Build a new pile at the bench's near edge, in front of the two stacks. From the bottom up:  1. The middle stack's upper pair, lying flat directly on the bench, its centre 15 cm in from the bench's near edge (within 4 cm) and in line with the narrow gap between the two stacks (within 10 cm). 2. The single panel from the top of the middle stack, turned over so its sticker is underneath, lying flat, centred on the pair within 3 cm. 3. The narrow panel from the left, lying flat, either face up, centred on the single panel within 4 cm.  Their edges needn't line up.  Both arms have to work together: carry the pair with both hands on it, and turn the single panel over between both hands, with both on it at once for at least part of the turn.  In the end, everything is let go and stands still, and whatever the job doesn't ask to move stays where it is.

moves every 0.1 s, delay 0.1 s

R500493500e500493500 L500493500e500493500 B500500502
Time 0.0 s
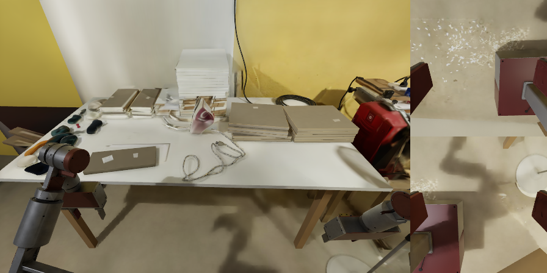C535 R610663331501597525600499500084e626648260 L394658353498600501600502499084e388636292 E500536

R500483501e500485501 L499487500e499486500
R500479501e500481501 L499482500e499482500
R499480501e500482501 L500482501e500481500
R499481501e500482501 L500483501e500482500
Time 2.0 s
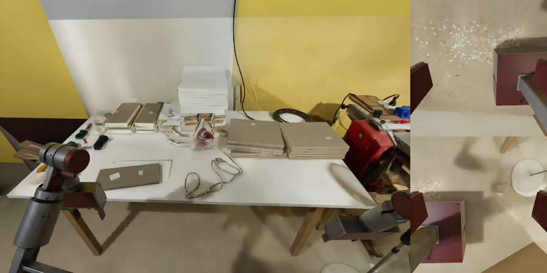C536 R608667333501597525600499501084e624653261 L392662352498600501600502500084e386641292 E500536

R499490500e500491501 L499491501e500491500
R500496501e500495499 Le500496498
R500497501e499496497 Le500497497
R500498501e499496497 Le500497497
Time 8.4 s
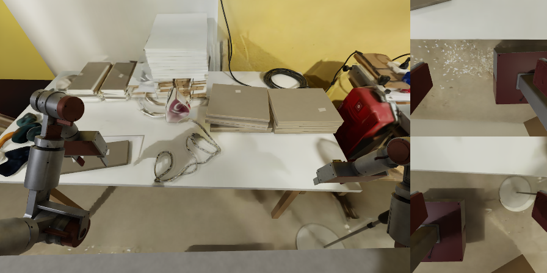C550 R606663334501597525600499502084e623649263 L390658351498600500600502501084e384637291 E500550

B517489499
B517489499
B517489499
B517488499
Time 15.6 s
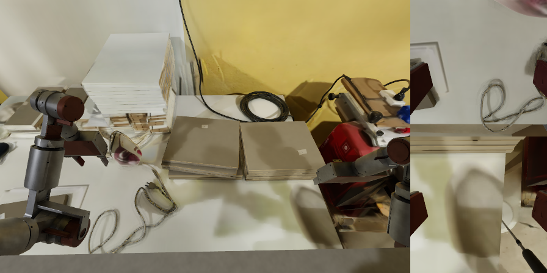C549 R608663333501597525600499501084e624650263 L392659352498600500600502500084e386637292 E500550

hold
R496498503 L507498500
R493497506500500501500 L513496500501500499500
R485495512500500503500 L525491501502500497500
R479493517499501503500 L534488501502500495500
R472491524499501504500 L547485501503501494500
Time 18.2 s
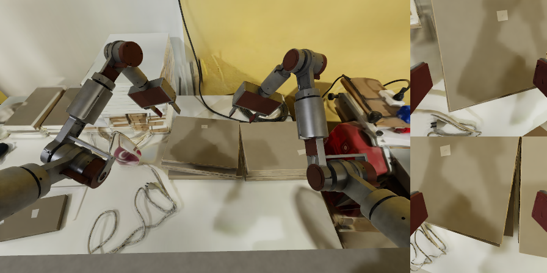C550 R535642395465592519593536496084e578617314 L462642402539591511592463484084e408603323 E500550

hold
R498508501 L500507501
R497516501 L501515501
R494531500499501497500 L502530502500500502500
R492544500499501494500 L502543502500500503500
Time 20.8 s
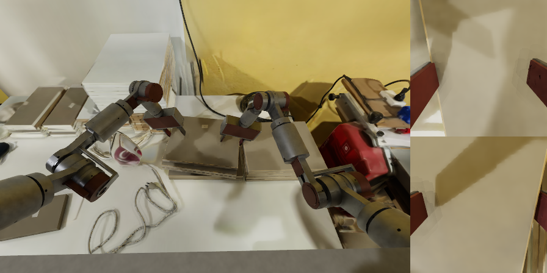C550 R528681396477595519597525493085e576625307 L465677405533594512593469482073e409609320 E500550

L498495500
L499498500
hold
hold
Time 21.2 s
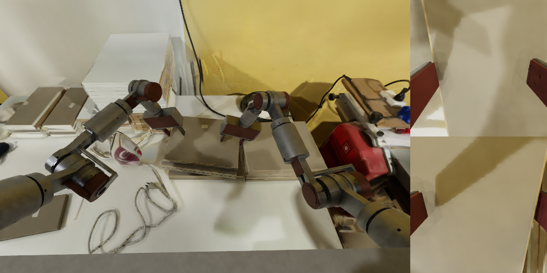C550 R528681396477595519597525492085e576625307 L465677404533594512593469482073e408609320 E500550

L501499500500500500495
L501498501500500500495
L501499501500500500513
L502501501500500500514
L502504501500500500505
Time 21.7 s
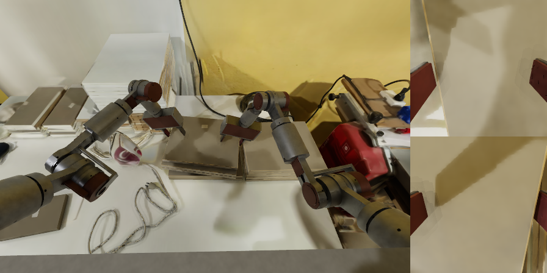C550 R528681396477595519597525492085e576625307 L464677404533594512594469483081e408609320 E500550

R500500500 L501506500e496497502
R497500500 L503504500e496497502
R495500501 L504502500
R494500501 L506500499
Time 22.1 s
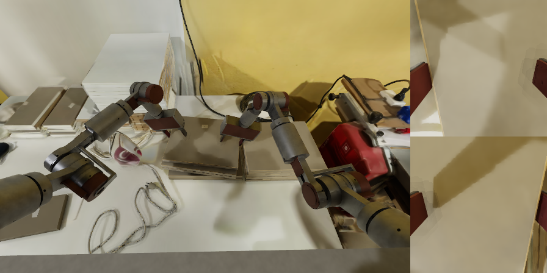C550 R528682396477595519597525492085e576625307 L465679404533594511594469483084e408608320 E500550

R493499501e502497504 L506500499
R495499500e504498503 L505500500500500500495
R497499500 L504499500500500500495
R497499500 L504498500500501500493e496496502
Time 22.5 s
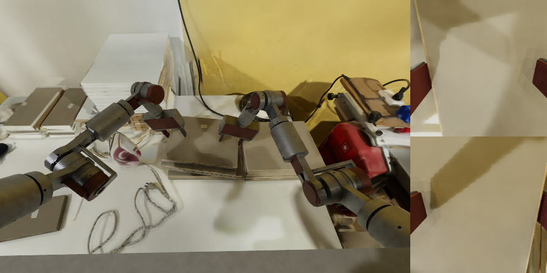C550 R527682396478596519597524491086e576624308 L465679404531594512594471483083e408608321 E500550

R497499500 L504498500500501499495e495497502
R498499500 L503499500500500499495
R498499500 L503499499501500499506
R497499500 L503498500
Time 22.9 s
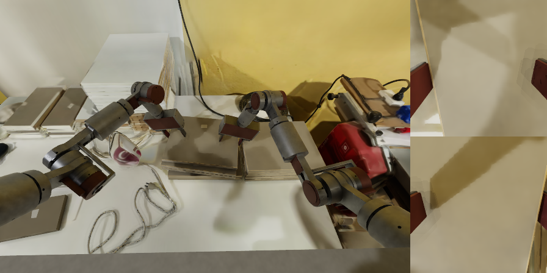C550 R527682396478596519597524491087e576624308 L465679405531594512594471483082e407607321 E500550

R498499500 L503498500
R498499500 L504498500
R497499500 L504499499
R497499500 L504499500
R498499500 L503498500
R498499500 L503498500
R497499500 L504498500
R497499500 L504499499
R498499500 L504499499
R498499499 L503498500
R497499499 L503498500
R497499500 L504498500
R498499500 L504499500
R498497500 L503496500
R497495500 L503494499
R497491499 L503490499
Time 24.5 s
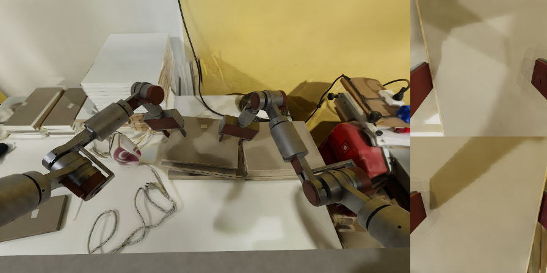C550 R527682396478596519597524491087e576624308 L465679404531594512594471483082e407607321 E500550

R498487499 L503487500
R498485500 L502486501
R497485501 L502485501
R497489501 L502489500e495492504
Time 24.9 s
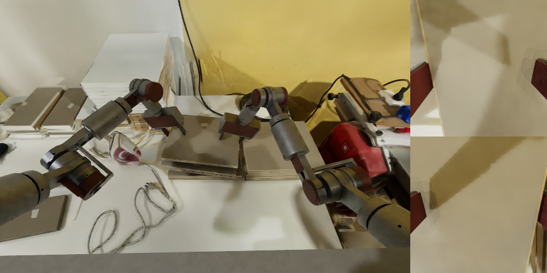C550 R527678396478596518597524491087e576623309 L465675404531594512594471483081e406607321 E500550

R497492500 L502492500e495493504
R498496500 L502495500
R498497500 L503497500
R498498500 L503498500
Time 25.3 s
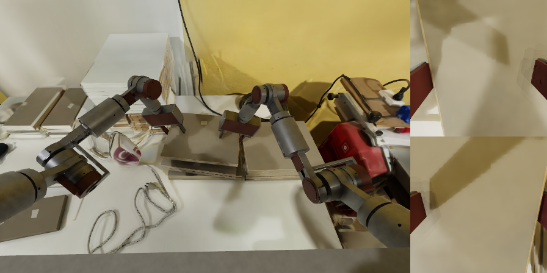C550 R527675396478596518597524491087e576622309 L464673404531594512594471483081e404605322 E500550

R498498500 L503499500
R498498500 L503499500
R497499500 L503498500
R497499500 L503498500
R498498500 L503498500
R498498500 L503498500
R498499500 L503499500
R497499500 L503499500
R497498500 L503498500
R498498500 L503498500
R498498499 L502498498
R497498497 L502498497
R496498494 L502498494
R496498492 L501498491
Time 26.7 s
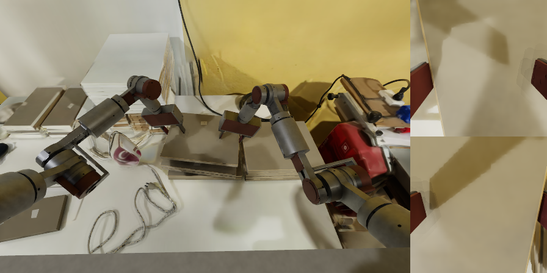C550 R527675395478596518597524491087e576623308 L464672403531594512594471483081e403606322 E500550

R496498488 L500498488
R495498485 L500498485
R495498481 L499498480500499500500
R495497478500499501500 L499498476
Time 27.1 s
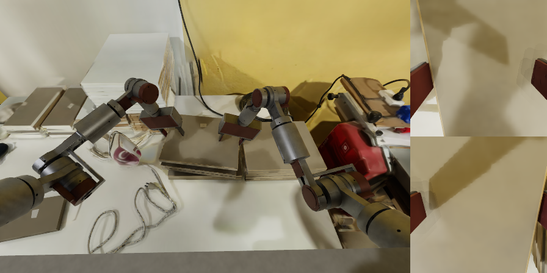C550 R526674390478596519597524491087e576627305 L463671398531594512594471483081e399611319 E500550

R494498474500498502500e508515487 L498498472
R494498472e510516486 L498498469500499499500
R495497471500497501500 L498499466499498499500
R495497469500497502500 L498499465
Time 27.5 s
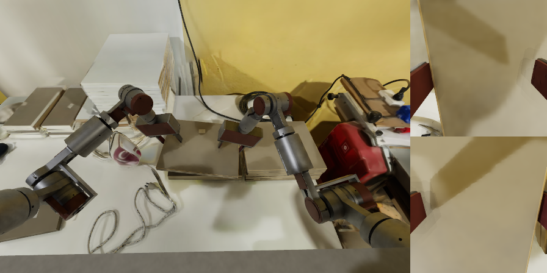C550 R525674379477596518597525492087e578633299 L462670386531594513595471485081e393619312 E500550

R494498468500497502500 L497499464500498500500
R493499467500497502500 L496499463
R492499467501497502500 L495499463500498499500
R492499467501497502500 L494500463
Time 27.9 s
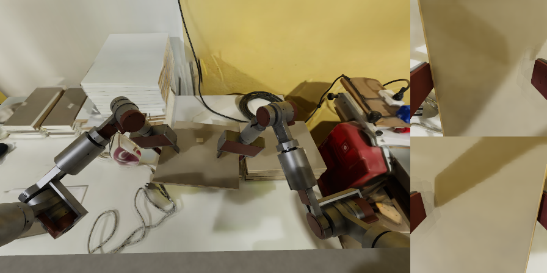C550 R523673366474595517596527496087e580639291 L460669371530594514595471488081e387627304 E500550

R490499468500497502500e507511484 L493500463500498500500
R489500468500497502500e507510485 L492500464
R488500469500496502500 L491501464500498499500
R486499469500497502500 L489501464e489518473
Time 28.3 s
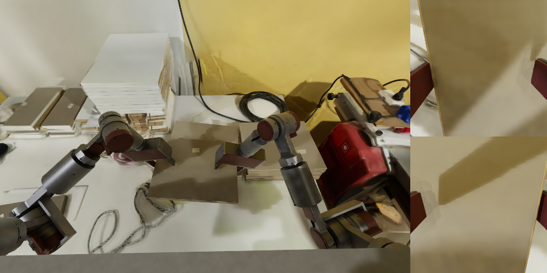C550 R520673352471594517596529500087e581644283 L457670356530594515595471491081e381634295 E500550

R484500470500497503500 L486502466500498500500
R482501470500497503500 L485502468
R479501472500498503500 L483502470
R477500473501498503500e501498481 L481502471500499499500
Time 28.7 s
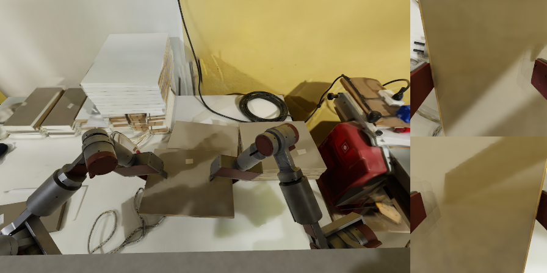C550 R514673340468593515595532502087e580648275 L450670342529594516596471493081e374638285 E500550

R475501474501498503500e504489478 L477503472
R474499475500498503500 L473501476499501500500e401380533
R500500500500500500500 L500500500500500500500
R500500500500500500500 L500500500500500500506
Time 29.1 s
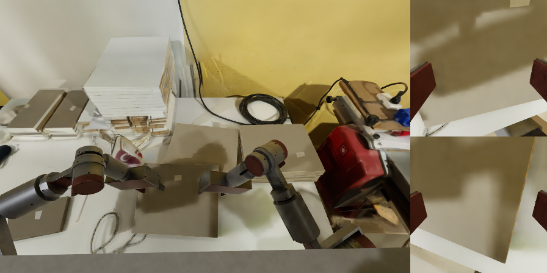C550 R503677331463592516593537505085e578650267 L446675335530594514595471493079e355628288 E500550

R494501496 L517498494499499495500
R493499495 L507499496500500498506
hold
Re499504503 L500499500500500500506e513524488
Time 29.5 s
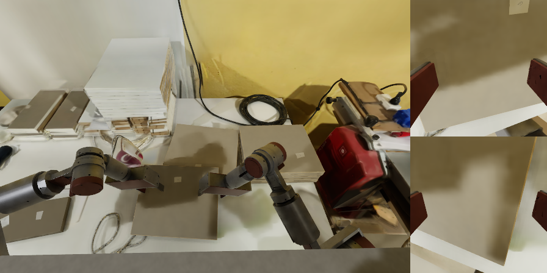C550 R502679330463591515593537505085e578650266 L448676334532594514595469493074e352624290 E500550

Re499504502 Le513524488
L502502498499499499506
hold
L499499501500500500506
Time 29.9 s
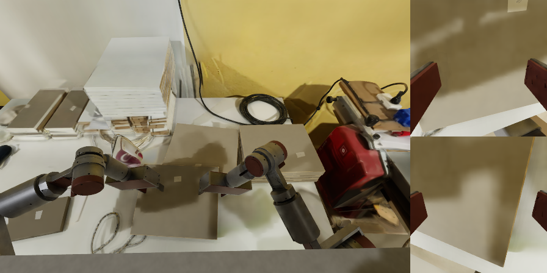C550 R503678331463591516593537505085e578650267 L449675333532594513595468493069e355628288 E500550

hold
L499500500500500500506
hold
L500500500500500500506
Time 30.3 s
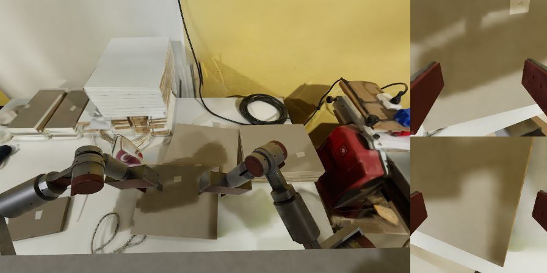C550 R503678330463592516593537505085e578650267 L448675334532594513595469493065e355628288 E500550

hold
L500500500500500500506
hold
L500501500500500500506
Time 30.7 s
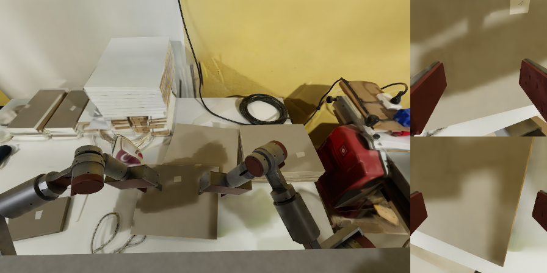C550 R503678330463592516593537505085e578650267 L448675334532594513595469494060e355628287 E500550

hold
L500500500500500500506
hold
L500501500500500500506
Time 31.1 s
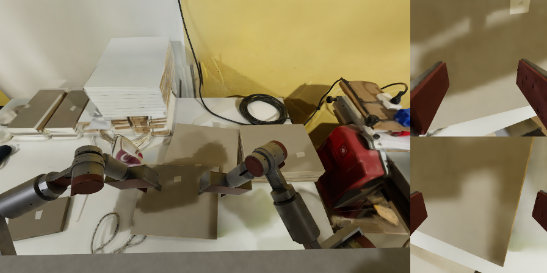C550 R503678330463592516593537505085e578650267 L448675334532594513595469494055e355628287 E500550

hold
L500500501500500500506
hold
L500501500500500500506
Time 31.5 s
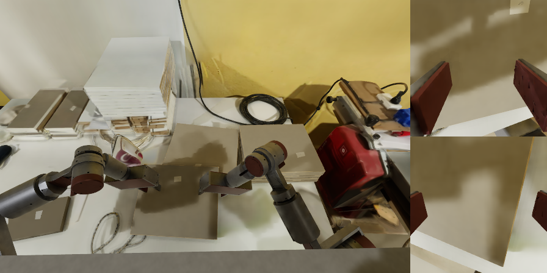C550 R503678330463592516593537505085e578650267 L448675334532594514595469494051e355628287 E500550

hold
L500500500500500500506
hold
L500501500500500500506
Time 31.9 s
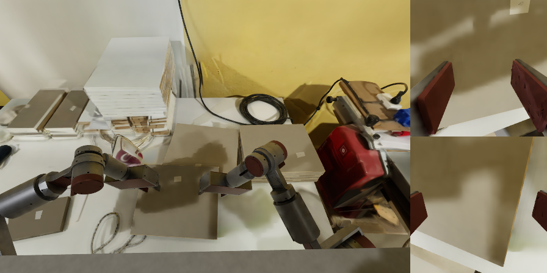C550 R503678330463592516593537505085e578650267 L448675334532594514595469494046e355628287 E500550

hold
hold
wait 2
R501494500e500494499 L501494500e500494500
R501487500e500487500 L500487500e500487500
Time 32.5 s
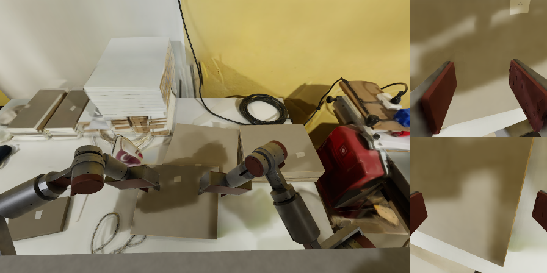C550 R503678331463592516593537505085e578649267 L448674334532594514595469494043e355628287 E500550

R500482500e500482500 L500482500e500482500
R500482500e500482500 L500482500e500482500
R500482500e500482500 L500481500e500481500
R500482500e500482500 L500482500e500482500
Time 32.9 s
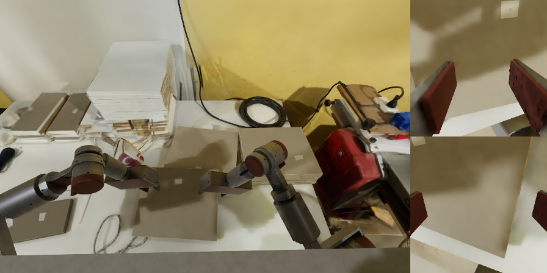C550 R502680330463591516593537506085e578652266 L447677333532594514595469494043e355631285 E500550

R500482499e500482500 L500482500e500482500
R500482500e500482500 L500482500e500482500
R500482500e500481500 L500482500e500481500
R500482500e500482500 L500482500e500482500
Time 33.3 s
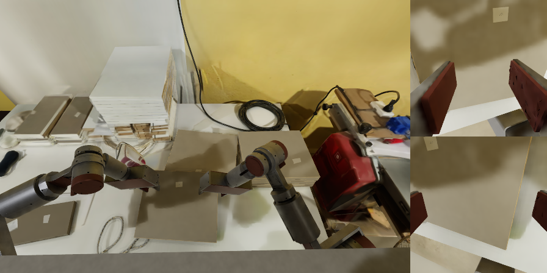C550 R503676328463591516593537505085e578649265 L448673332532594514595469494043e355627285 E500550

R500482500e500482500 L500481500e500482500
R500482500e500482500 L500482500e500482500
R500482500e500482500 L500482500e500481500
R500482500e500482500 L500482500e500482500
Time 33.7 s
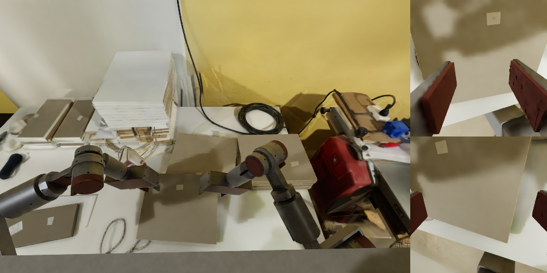C550 R507681332463591516593537506085e583654269 L452678335532594514595469494043e359632288 E500550

R500487500e500487500 L500487500e500487500
R500494500e500494500 L500494500e500494500
Re501497499 Le500498499
Re501497499 Le500498499
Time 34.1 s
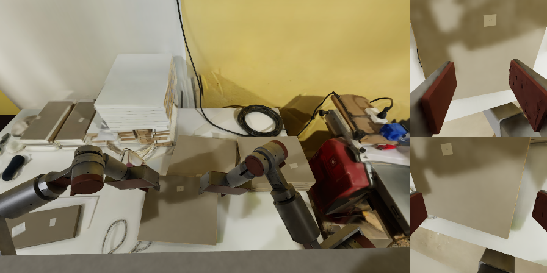C549 R498679331463592515593537506085e574652269 L443676334532594514595469495043e351630286 E500550

Re501497499 Le500498499
Re501497499 Le500498499
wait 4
R500504499 L496505499501501500540
R500508497501500500500 L493511498502501500540
R501517495503501499500 L485522497503501500523
R502526493504502498500 L480532494504501499500
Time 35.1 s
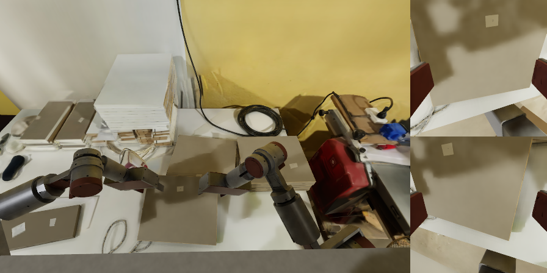C549 R498681331463591517593537507085e575652267 L442679334532593516595468493083e348630283 E500550

R502531491504502499500 L476539491505501499500e485518449
R502533490504501499500e516507480 L474542491505501499500e488518446
R501532492503501498500e514505484 L479541491503500499500
R500531496503501498500 L483538494503501499500
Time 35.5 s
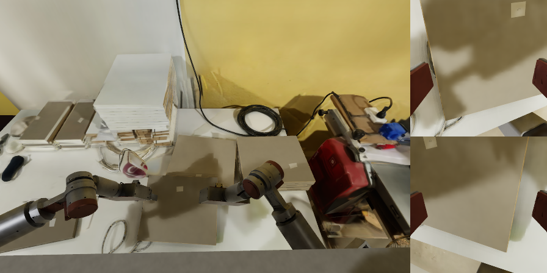C549 R498693328465590524593535507085e580655259 L433695331534591522594467489083e342635266 E500550

R497527499 L492531498
R496524502 L500525500e510511487
R496516503 L503516502e512511491
R497509502 L505510501
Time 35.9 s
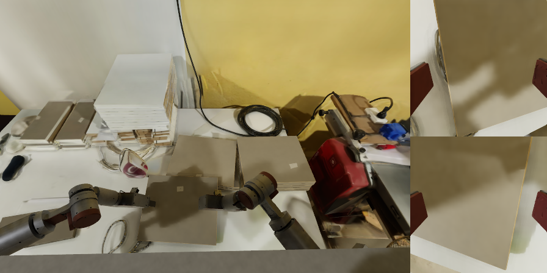C549 R497705328466591525594534506085e582656255 L430707331535591524594468487083e341637258 E500550

R499504501 L502505501
hold
hold
hold
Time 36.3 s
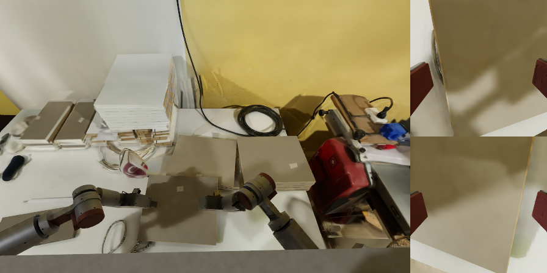C549 R497706328466591526594533506085e582656255 L430709331535591524594467488083e343639258 E500550

R500503501 L500502501
R500506502498501500500 L500505502498500501500
R500510503496501500500 L500510504496500501500
R500512504495500501500 L500513506495501500500
R501512504496500501500 L501512505497501500500
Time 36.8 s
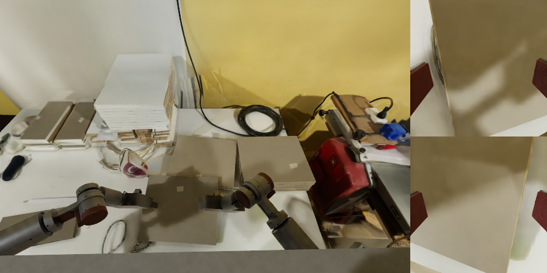C549 R497711329466592522594533505085e581656256 L430713331534592520594468488083e345639260 E500550

R500511504 L501510505498500500500
R500510503 L501510503
R500508502 L501508503e508506496
R499505502 L502505502e507506495
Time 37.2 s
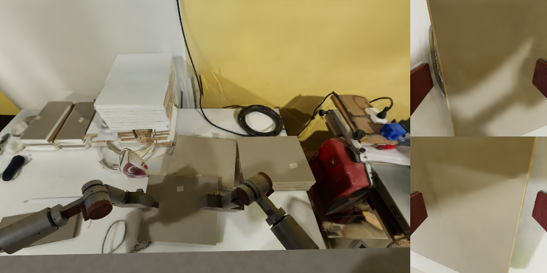C549 R498715330466592520594534503085e581656258 L430717334534592517594467489083e347639262 E500550

R497503501 L503503500
R495501501 L503501500
R493500501 L505499500
R493499501 L505499500
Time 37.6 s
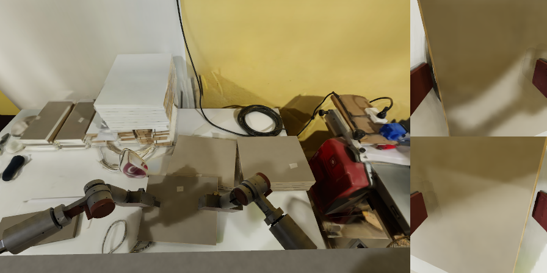C549 R496717330466592520594534503085e580656258 L431718334534592518594467489083e349641262 E500550

R494499500 L504499499
R496499500e502499506 L502500499500500500495
R498499500e504499507 L501500500500500500495
L501499500500500500493
